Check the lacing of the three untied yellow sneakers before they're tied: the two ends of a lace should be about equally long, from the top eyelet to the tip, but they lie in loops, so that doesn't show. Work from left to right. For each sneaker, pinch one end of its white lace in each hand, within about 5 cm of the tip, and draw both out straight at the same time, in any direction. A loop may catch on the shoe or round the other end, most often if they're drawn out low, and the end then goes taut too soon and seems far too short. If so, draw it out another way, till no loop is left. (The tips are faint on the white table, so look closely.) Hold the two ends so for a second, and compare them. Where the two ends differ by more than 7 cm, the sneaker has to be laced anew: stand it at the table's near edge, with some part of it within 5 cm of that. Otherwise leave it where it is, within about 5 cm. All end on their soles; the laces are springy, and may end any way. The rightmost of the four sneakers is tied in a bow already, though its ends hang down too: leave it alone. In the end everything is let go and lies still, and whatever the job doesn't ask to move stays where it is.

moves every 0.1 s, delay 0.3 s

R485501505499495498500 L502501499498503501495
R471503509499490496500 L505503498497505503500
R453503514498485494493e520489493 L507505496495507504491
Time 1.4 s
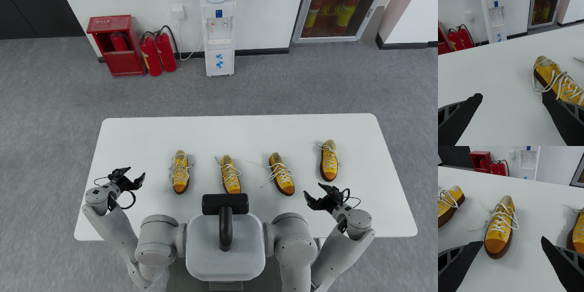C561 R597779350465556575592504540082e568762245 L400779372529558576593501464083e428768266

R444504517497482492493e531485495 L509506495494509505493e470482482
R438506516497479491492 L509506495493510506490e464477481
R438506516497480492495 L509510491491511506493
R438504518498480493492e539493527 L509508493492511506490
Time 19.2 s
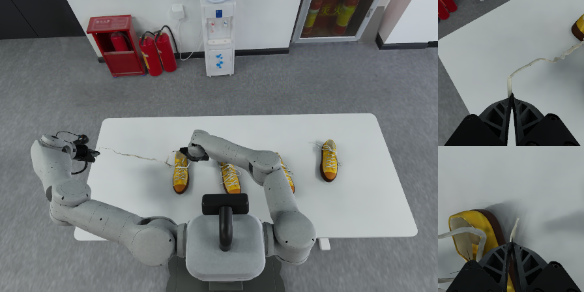C561 R459807399476596517594527477003e541726349 L354772390525589538582502443003e386691306

R513464504501500501498 L501500490498507502498
R517463507502501501498 L501500490497507502498
R520463508502501501498 L501500490497506502498
R522462510503501502498 L501499491498506502498
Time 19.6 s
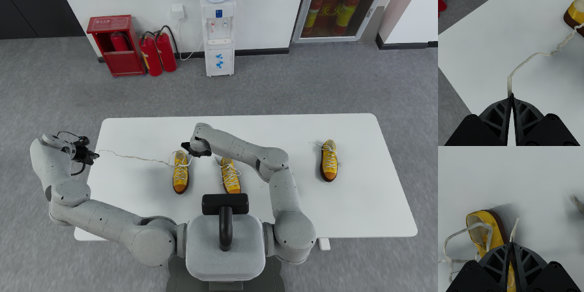C561 R463794399476596517594527478003e548723351 L354772387525591533576503435003e386690306

R523463510503501502498 L501500491498506502498
R523463510502502501498e522491500 L501501491497506502498
R523463510502501501498e521491499 L501501490497507502498
R523463510503501502498 L501500490497507503498
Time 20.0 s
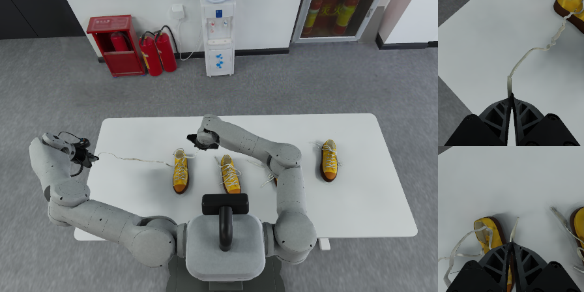C561 R472780402475595520593529477003e558717352 L354772383524593528570503429003e386689306

R524463511503502502498 L501500491498507503498
R526466511502503501498 L502499491498507502498
R529468512502505500498 L501500490497506502498
R533477513501509499498 L501500491497506502498
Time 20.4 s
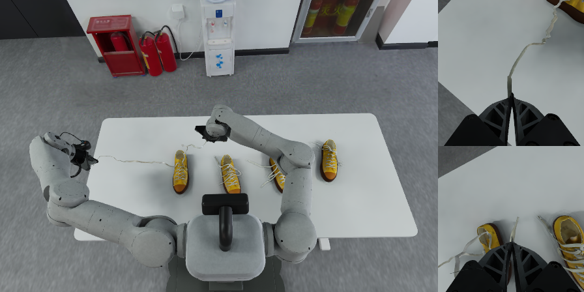C561 R482767405474594523592531476003e566713351 L354772379523595522563503422003e386688305

R537485514501512499498 L501500490498507502498
R538498514499516498498 L501500490498507502498
R538507514499518497498 L501500490497506502498
R536516513498519496498 L501500491497506502498
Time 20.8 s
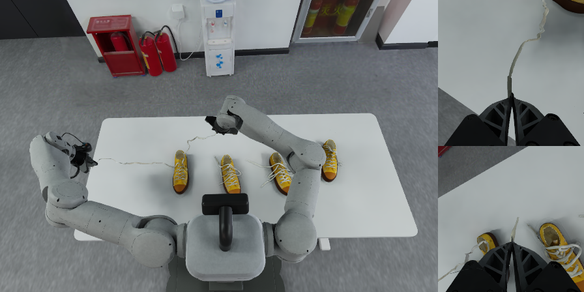C561 R495757410477594526589531467003e574709350 L354772376522596517555503417003e385687304

R535523511497520496498 L502500491498507502498
R534526510497520496498 L501500490498507503498
R534526510497519496498 L501500490497506502498
R531523509497518497498e502499499 L501500492498506502498e502493500
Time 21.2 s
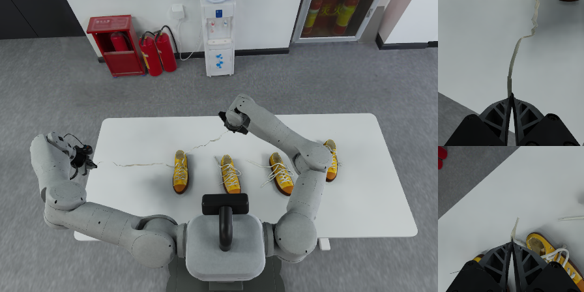C561 R509761415489595529579526444003e578709348 L354772372520597512547502412003e385686303

R528521508497517497498e501498500 L501500492498506502498
R523514508498513497498 L501499494498504502498
R516510506499509498498 L500499496498503501498
R508506502499504499498 L500500497
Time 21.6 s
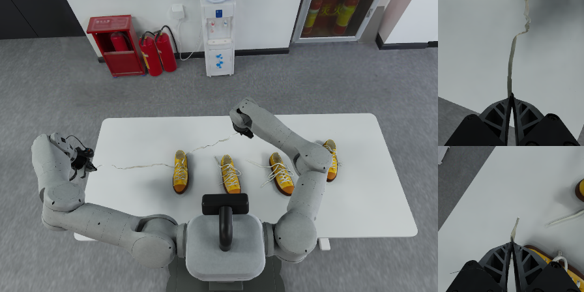C561 R522771418501597526561520424003e579711347 L355772369517598508539501408003e385684301

R502502500 L500501498
L500501498
L500501498
L500501498
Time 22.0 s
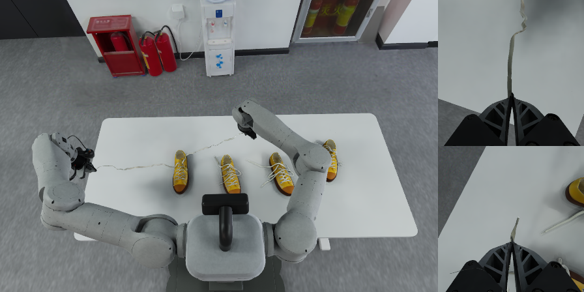C561 R528775420506597524553517417003e579711347 L355772368516598506536500407003e386683301

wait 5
R501498501 L499500499
R503498501 L498499499
R504498502 L497499499
R505499502 L497499500
R504499501 L497499500
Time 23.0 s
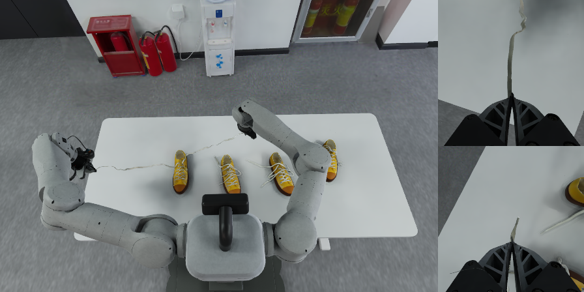C561 R528775420506597524553517417003e579711348 L355772367516598505535499406003e386683301

R505499501e503493499 L498498501
R505498502e503492500 L498498501
R506498503 L498498501
R505499502 L498497501e502494503
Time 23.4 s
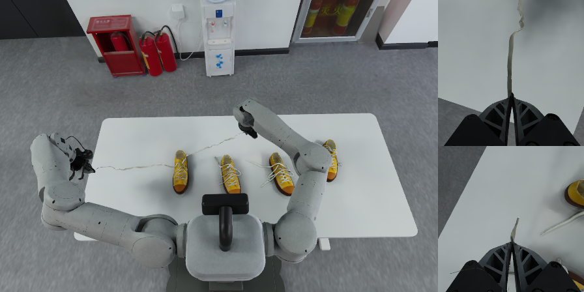C561 R529775420505597523553517417003e579711347 L353772367516599505535499407003e386683302

R505499502 L498497501e503493503
R505499502 L496497500
R505499502 L496498501
R505499502 L497498501
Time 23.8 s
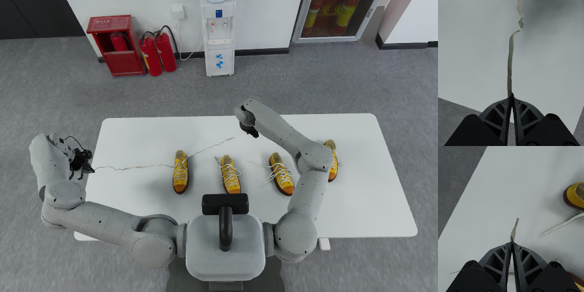C561 R530774420506597523554517417003e580709347 L353772366517598505535499406003e386683302

R505498502 L498498501
R505498502 L498498501
R505498503 L497497501
R500500500 L500500500
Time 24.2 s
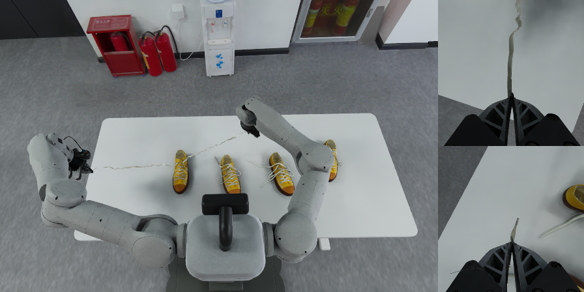C561 R532774421506597523554517417003e580709347 L351771366516599505535499407003e386683303

R500500500 L500500500
hold
L499498501
L499498501
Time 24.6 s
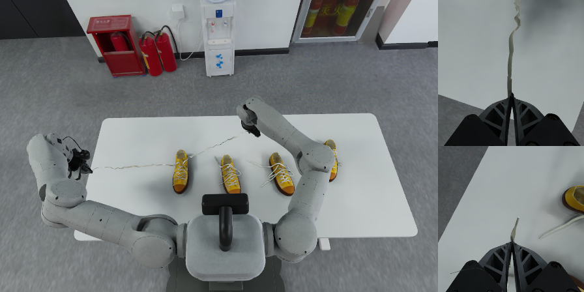C561 R532773421505597523553517417003e581709347 L351771366517598505535499406003e386683303

hold
hold
hold
hold
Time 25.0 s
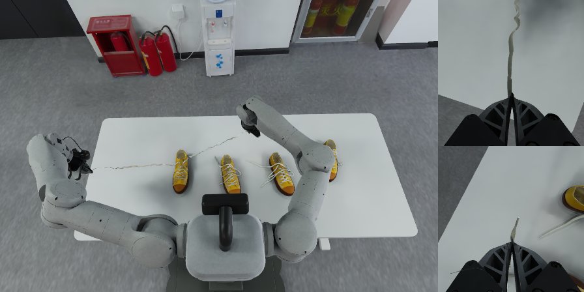C561 R532773421505597523553517417003e581709347 L351771366517598505535499406003e386683303

hold
hold
hold
hold
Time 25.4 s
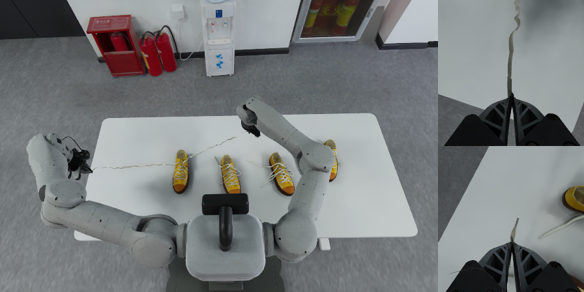C561 R532773421506597524553517417003e581709347 L351771366517598505535499406003e386683303

hold
hold
hold
R489503499501496501498 L502505501
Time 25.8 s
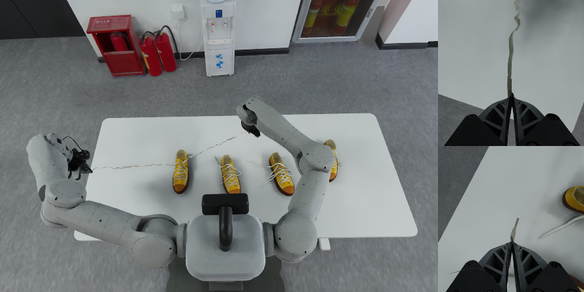C561 R532773421506597524553517417003e581709347 L351771366517598505535499407003e386683303

R477506497502492502498 L505510503
R462511494503489504498 L510516503
R454513492505487504498 L513519504
R451516491504486504498 L515520505
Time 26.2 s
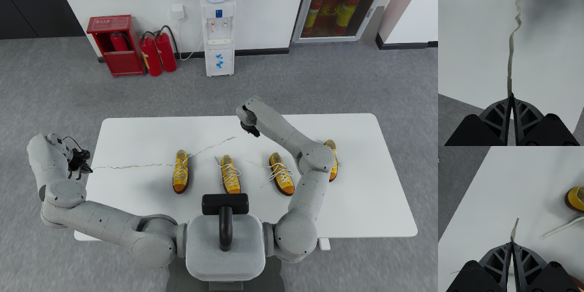C561 R530774421504597525556519419003e580709347 L351772366516599506536500407003e386683303

R450517491503487504498 L516521505
R451520492503489504498e480521503 L519524506501502499498
R452523492503489503498e477522502 L523526506503502498498
R451527491501491504498 L525528504503502498498
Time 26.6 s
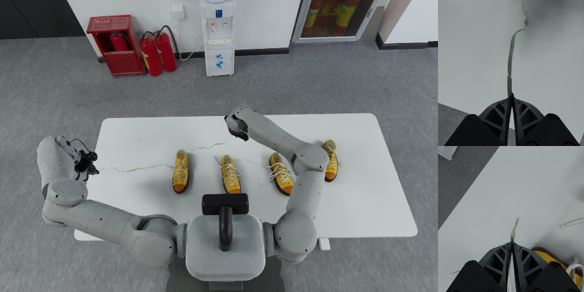C561 R512779420494595532568527432003e576713348 L356779368516599506536500407003e386684304

R452528493501492503498 L526528504503502498498
R454529493501492502498 L526528504504502498498
R454530493501492502498 L526529504504502498498
R462532494500495502498 L527529504504502497498
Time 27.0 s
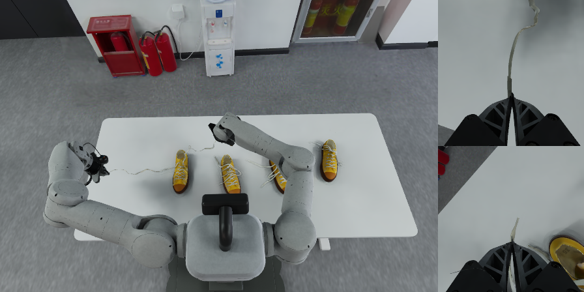C561 R492788418484592535576534444003e566720350 L364789371517598510534504406003e386686304

R469534495500497501498e469522493 L527529504504502498498
R479531496e474521492 L525527502503501498498
R483529494 L523524501502501498498
R489522497 L518519502502501498498
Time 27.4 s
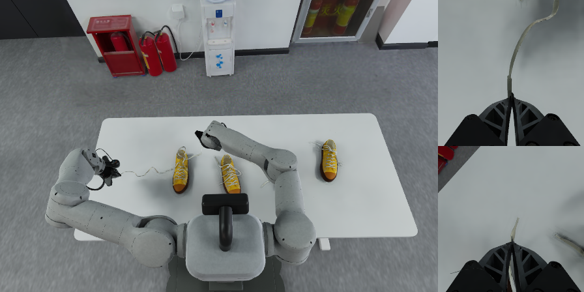C561 R475800417479591535580537453003e554726350 L374800374520597517532510406003e385689305

R492517497 L515515501e500508502
R495508498499500500529 L509508500500501499528
R498503498499500500529 L505503499500501499528
R498500499500500500519 L502501499500500499519
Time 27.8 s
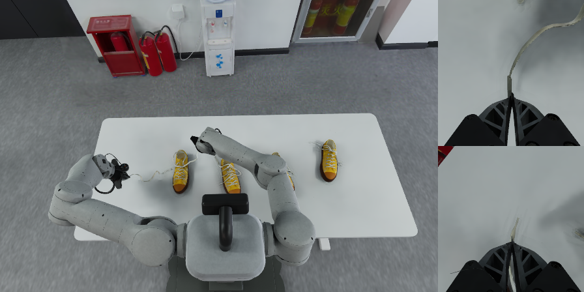C561 R469810417478591535580537453003e546732347 L381809375521595521531513406003e385691306

R498500499 L502501500
R498500498 L502501500
R498500498 L503500500
R498500499
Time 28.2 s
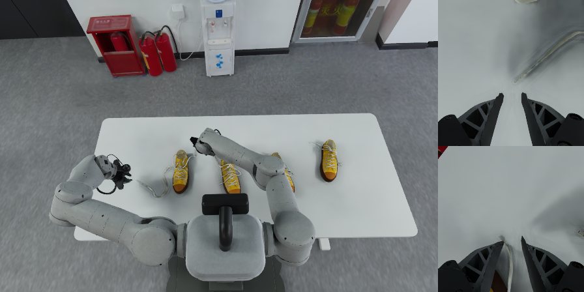C561 R469811416479591535580537453029e544732347 L382810375522595521531513406029e385693306

hold
hold
hold
hold
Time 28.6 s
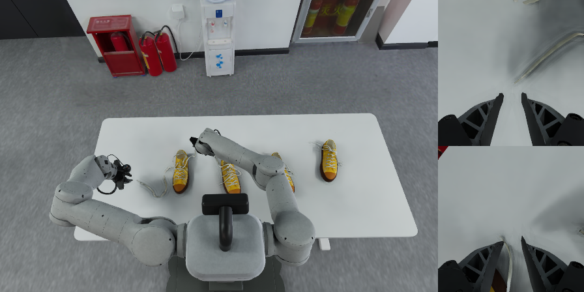C561 R468811416478591535580537453029e544732347 L382810375522595520531513406029e385692306

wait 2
R502492497 L500484499
R504484494 L500468498
R507474492500496500500 L515456500503500500500
R509470490500492498500 L524457500505500500500
R506480495501495499500 L527466506506501497500e495505467
R505487496500489497500 L541478507507501498500e499496481
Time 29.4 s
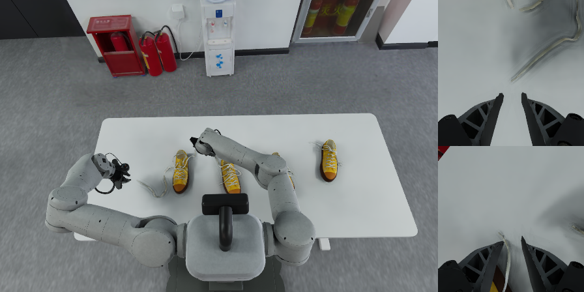C561 R470808414479592534581536454029e547731348 L383803372521596518531511406029e384691300

R511490494499481494500 L557489502507501499500
R513489497500479494500e511494502 L566493496506502498500
R513493497500479493500e508496501 L564495494505501498500
R511496496500480494500 L565497492504501498495
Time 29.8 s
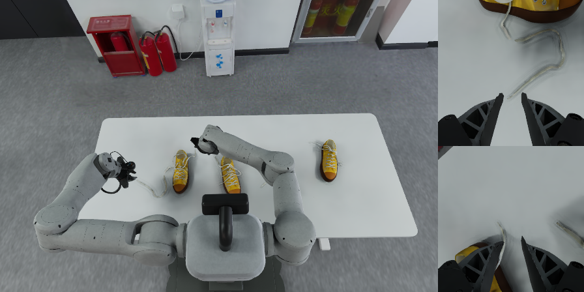C561 R473801410478593529589532467029e553728349 L397794371523594525532517407029e381690288

R512496499500480493500 L566497492505501498495
R512496499500479493500 L568497493506501498500
R510496499500479494500 L569498492505502498500
R511497498500480493495 L570499493505502497500
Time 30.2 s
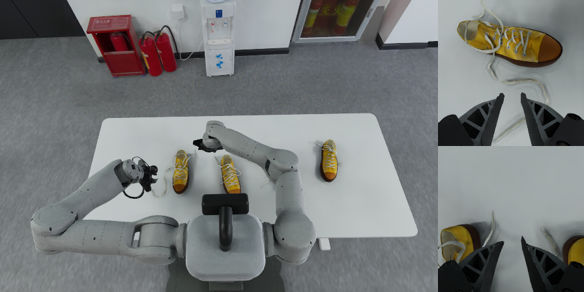C561 R478799408479596521598522497029e556725350 L423792368525591532532523408026e382689286

R513498499500480493495 L571498493505501496500
R511498499500479493500 L573499494505500494500
R511498498500479493500 L573499498506501494500
R511499497500479493500 L568506500504501496495
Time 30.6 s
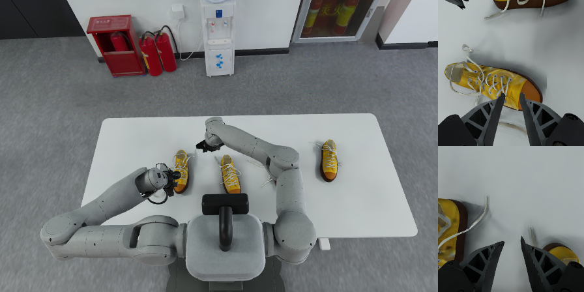C561 R482798406483598513595512528027e556721351 L448792364525589538531530410025e381708284

R513500496500480493500 L564512502504503495495
R514498503502488494500 L537507503502501500500
R517502503502492495500 L528511503e500466572
R515509494500489496500e500483501 L525517512501498505500e511478571
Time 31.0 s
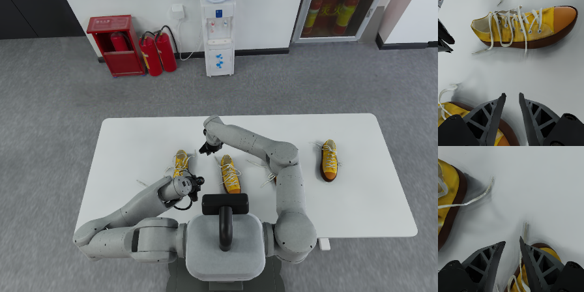C561 R485799402488599506583506556025e555714353 L475795362531585543532533411022e389735289

R515510493500493497500 L526518513502500504500e519496555
R511509495 L524512510503502502500
R506505497 L512505505
R502502499e498493500 L504503499e503500506
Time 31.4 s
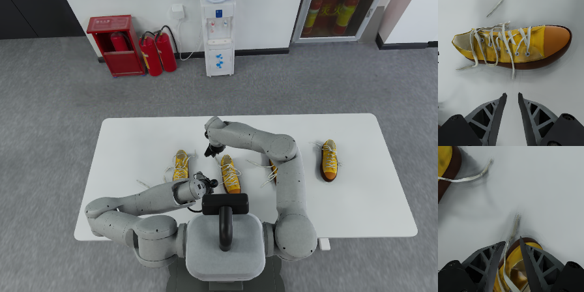C561 R491801401493600506574501568025e554704354 L489801361531585543534532412021e393733307

Re496493500 L499502499e500497504
R501499502 L499500502
L499500502
hold
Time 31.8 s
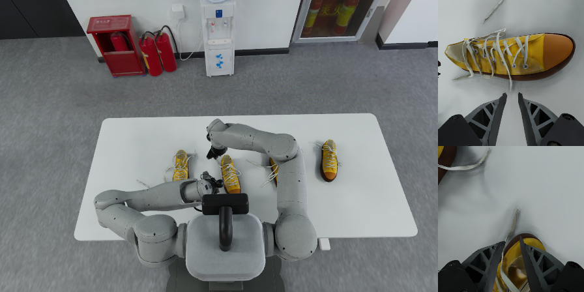C561 R493803400494600506573501568025e555702354 L493803363531585544532534412021e397735314

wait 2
R500510503 L503510504
R500520505 L506519508
R499529502 L508524509
R498531502e481511499 L509526510
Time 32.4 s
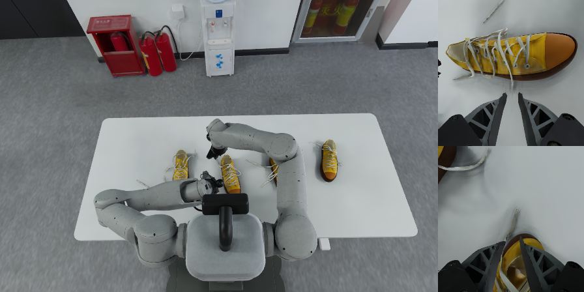C561 R493803401494600506573500568025e554702354 L493804364530584544532535412021e398735315

R499525501e482505499 L507521508e511501515
R502518502 L506516505e509498515
R501513501 L503509507
R499511498 L503507505
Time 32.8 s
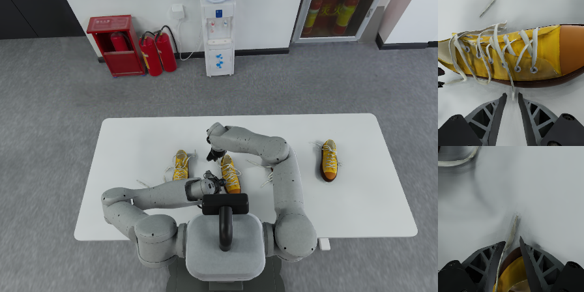C561 R492814402493600506573501568025e549707354 L496813368530584544533534412021e402737318

R499505500e493498499 L502503502
R499502499e494496500
hold
hold
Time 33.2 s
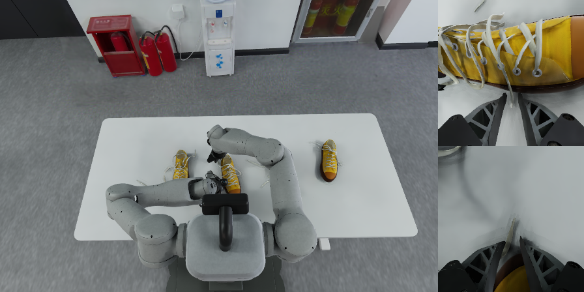C561 R493819403494600506573501568025e546709353 L498817370530584544532535412021e404737321

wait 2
R500502500
R500504500
R500504500500500500475 L500500500499500500479
R500502499500500500475e496498500 L500500500500500500479e501497504
R500501499500500500489e497497500 L499500501500500500492
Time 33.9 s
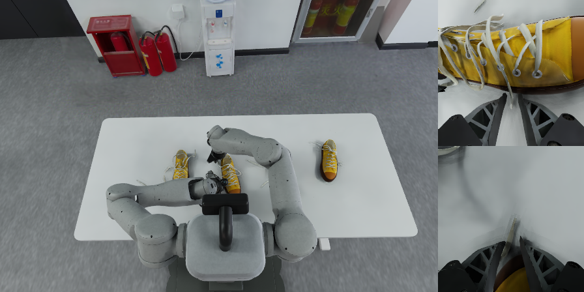C561 R493819403494600506573500568025e545709353 L498817370530584544532535412021e404737322

hold
hold
hold
hold
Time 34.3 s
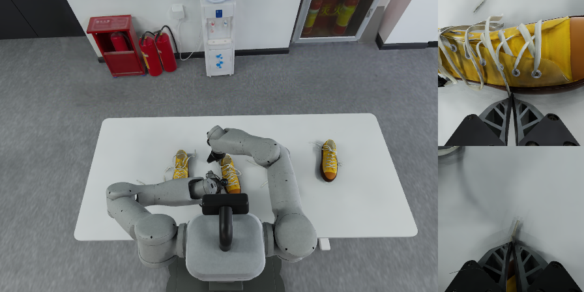C561 R492819403494600506573500568004e544708353 L498817370530585544532534412003e404736322

hold
hold
hold
hold
hold
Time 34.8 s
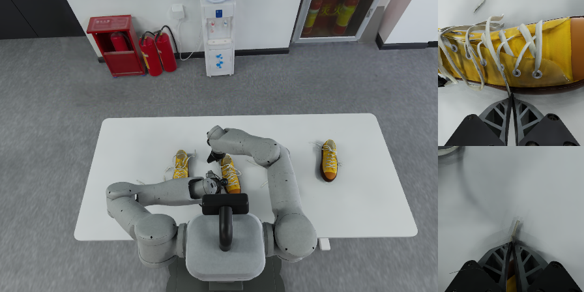C561 R492819403494600507573500568004e544708353 L498817370530585544532534412003e404736322

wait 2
R500493499 L498493499
R500484499 L496485498
R500472502 L493475498
R499465504 L491470498
R498463504e502468499 L489467499
R498463503e500467498 L488467501499501500498e486471500
R503462504 L485467508498503500498e486463502
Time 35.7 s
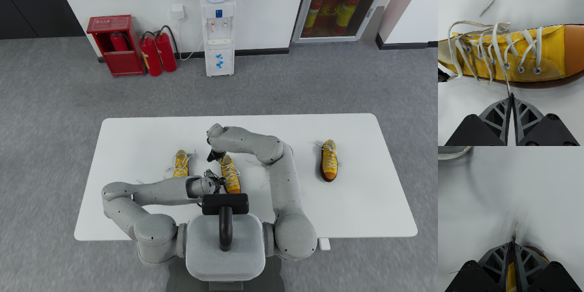C561 R493813402494600505573500568004e546703354 L495810369530585543532534412003e401732322

R504461503501501500497 L482465516498505500498
R510460502502504501497 L478466524497505500498
R514460500502506502497 L477468527496506499498
R522463498502509503497e522460488 L476469531496506499498
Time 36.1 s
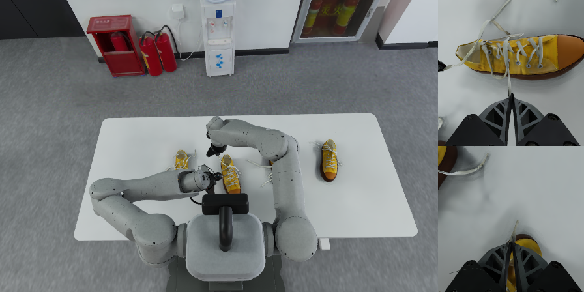C561 R493799402494600505573500568004e548691353 L490798369532587538529530409003e396722321

R527465498503511503497e524460485 L475470531496506500498
R536467498503512502497 L474472531495507500498
R535468496503513503497 L473475529494507500498
R535469495503513503497 L469489526493508502498
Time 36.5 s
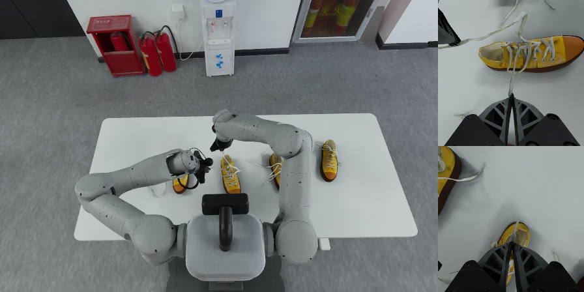C561 R500784400492599508580502559004e556678349 L483787378537589527520521404003e392709320

R534469495502512504497 L467502521492509503498
R534469495502513504497 L470516512492507504498
R535469496503513503498 L476523506493506504498
R534468496503513503497 L484521500494505503498
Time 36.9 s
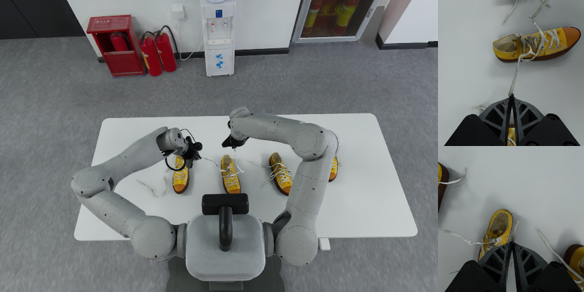C561 R515772398490599513590504543004e569666341 L471780388539591512507510401003e393702323

R534468496503513503498 L488517499496503503498
R535469496503513503497 L494510499498502502498
R536471495503514504498 L498504499
R538475495503516504498
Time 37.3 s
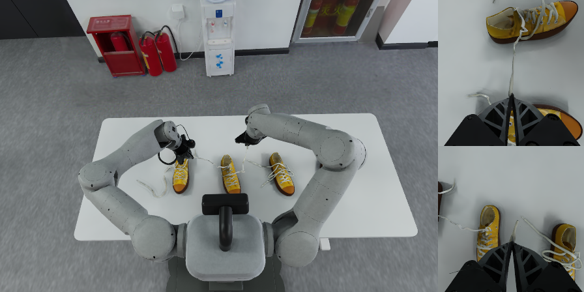C561 R530761394489598517596507526004e582658329 L463787390535594501499501400003e397702327

R540480495502517503498
R542488494502519502498e534512471
R544494494502521502498e559554476
R540503493500521504498
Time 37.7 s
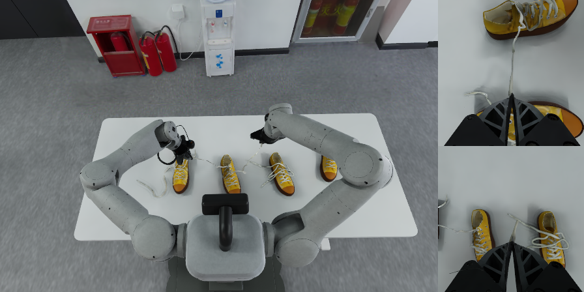C561 R545751391489597522599511504004e594657316 L462789390534594500498500400003e397702328

R535509493499522506498e542576486
R535516493498522504498e522547486
R535520494498522503498
R537522494498521501498
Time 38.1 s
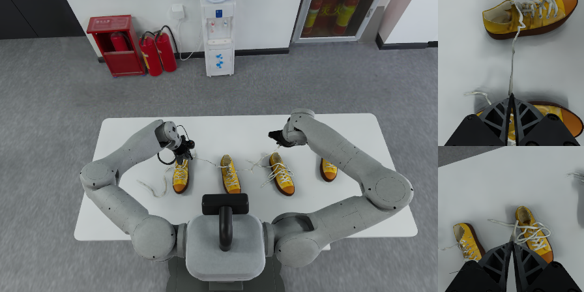C561 R564751388495596527596512474004e613676306 L462789390534594499498500400003e397702328

R537524493498521501498
R538524494499522501498
R539524494499522501498
R536522494498520501498
